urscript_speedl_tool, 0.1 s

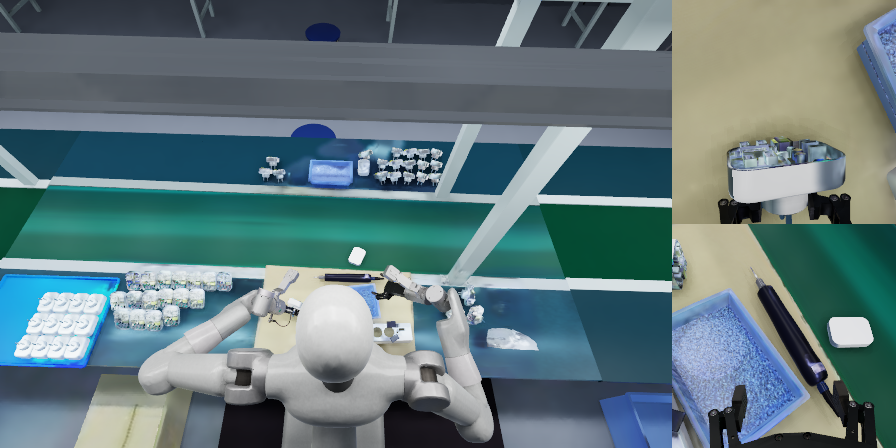R 179 1205 497, -66 61 44, 45 -15 88, 71. L -149 1349 440, 33 93 19, 89 -24 -38, 34. Camera 1383, 1 84 54, 100 -1 0

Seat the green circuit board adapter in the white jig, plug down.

speedl(in_tool([0.042, 0.015, 0.074, 0.30, -0.16, 0.25]), a=5) # right
rq_move(0) # right
speedl(in_tool([0.042, 0.027, -0.115, -0.01, 0.25, 0.13]), a=5) # left
rq_move(185) # left
